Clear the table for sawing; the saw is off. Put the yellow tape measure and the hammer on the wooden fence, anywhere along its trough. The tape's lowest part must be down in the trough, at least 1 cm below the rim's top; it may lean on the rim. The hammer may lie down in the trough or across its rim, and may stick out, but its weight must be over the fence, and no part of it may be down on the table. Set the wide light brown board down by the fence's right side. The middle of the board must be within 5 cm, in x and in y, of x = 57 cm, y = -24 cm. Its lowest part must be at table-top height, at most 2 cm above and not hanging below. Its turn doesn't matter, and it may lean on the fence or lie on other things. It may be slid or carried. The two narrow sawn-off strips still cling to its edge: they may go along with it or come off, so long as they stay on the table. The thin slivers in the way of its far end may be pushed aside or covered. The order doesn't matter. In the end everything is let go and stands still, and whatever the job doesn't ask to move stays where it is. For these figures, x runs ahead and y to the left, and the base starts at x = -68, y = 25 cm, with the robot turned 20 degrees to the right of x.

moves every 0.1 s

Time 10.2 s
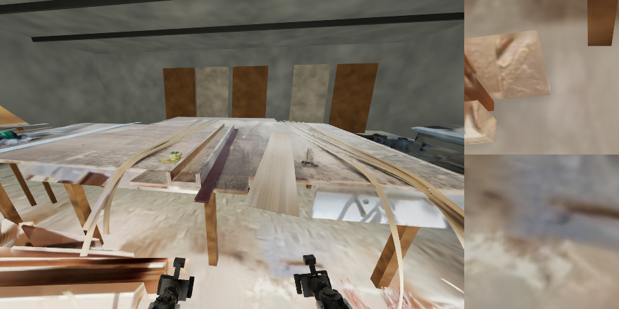C520 R584686370505560580599488503089e581659217 L444687367491560579599515500089e453659216 E500520

R497488497503497496500 L497488500500503503500 E499500
R495476495505494491500 L493479498499506506500
R493465493508491487495 L487467499499508509500
R494462491509489485495 L482461500500508511500
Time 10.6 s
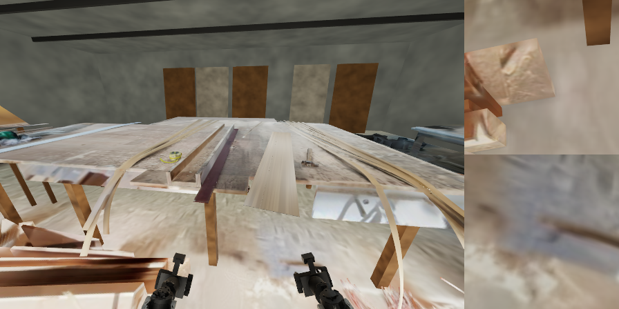C520 R582676368505552585597476509086e586659214 L443678367493561579597522491089e445658216 E500520

R494461490510489484494 L483459501500509512500
R493462490509489484500 L486460501500510512500
R492463491509489484495 L486461500499510512500
R491462491509489485500 L484461500499509512500
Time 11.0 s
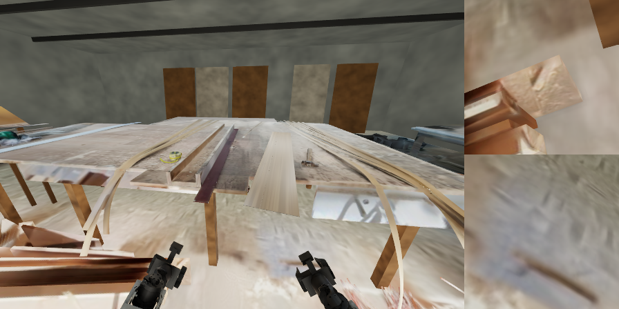C520 R579661365502539592587455517079e600655210 L438663368496561579591535478089e427653219 E500520

R493463491509489485495 L485460501500510511500
R492463491509489485500 L486461501500510511500
R492463491509489484494 L485462500499509512500
R492463491509489484500 L485462500499509512500
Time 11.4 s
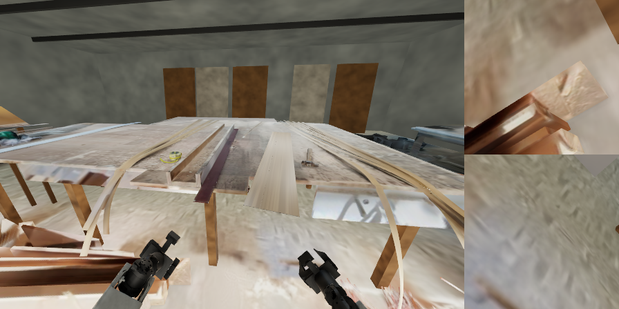C520 R577647362497529596575438521074e613651209 L435649368498561579583545467089e410645223 E500520

R491463491509489484495 L486461501500510512500e458471512
R491464491509489485500 L485461501500509512500e460469512
R491463490509489485495 L486462501500509511500
R491462490509489484500 L488461501500510511500
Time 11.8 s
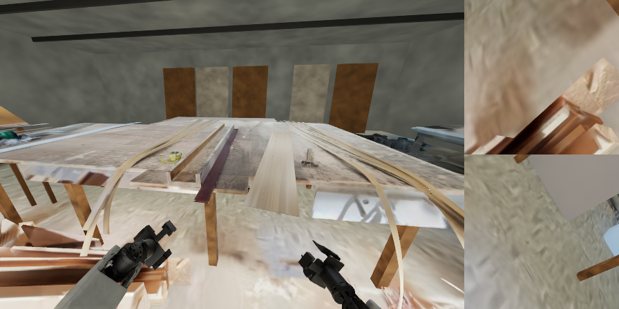C520 R573631358486516598556420521067e629643210 L430633368500561579568557455089e393632229 E500520

R491461491509489484500 L485461502500509512500
R491460492509489484500 L486460501500509512500
R492458493510489484495 L487461501500510511500
R491456493510489484495 L486460501500510511500e472461508
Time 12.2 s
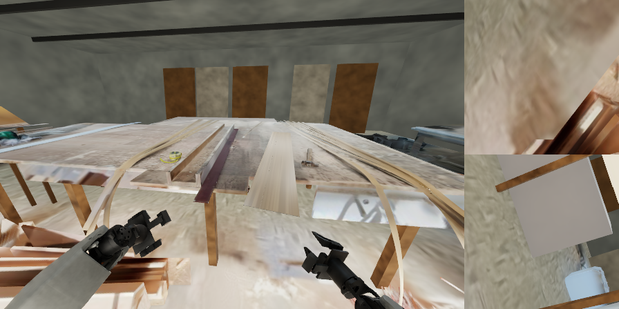C520 R570617355476509597537409517064e641634213 L427619369503562578555565447089e380618233 E500520

R492455493509489484500 L486461502500509511500e476462508
R494453494510489485500 L487460502500509511500
R495451495511490484500 L488459502500510511500
R495453496510490484500 L486458501500509512500
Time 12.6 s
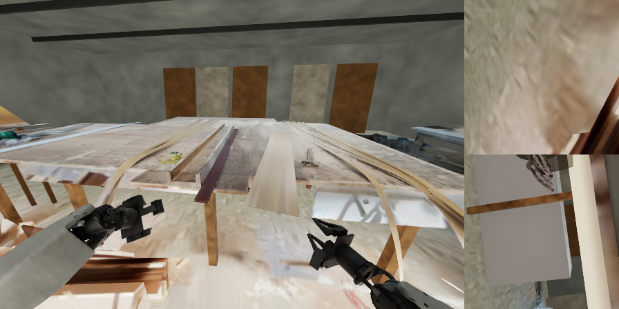C520 R567598353461502592514401508061e653621219 L422602369505564577534571439089e371601236 E500520

R485461500508491487500 L485457502501509511500
R486475503505495492500 L490474501501505507500
R480479504504496495500 L489474502500505507500
R483485502503497496500 L494487500499504504500e497492503
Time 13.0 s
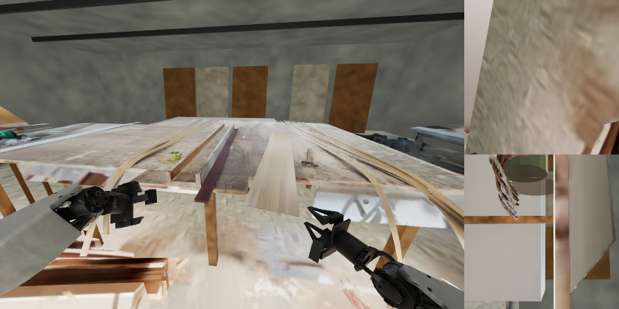C520 R561588353455501589502400502061e657616227 L420590369506564576521574436089e366591238 E500520

R483489503502498498500 L494491500499502503500e498495502
R488492504 L494489502501501503500
R488497504 L497496500499502502500
R491498504 L496495500500502502500
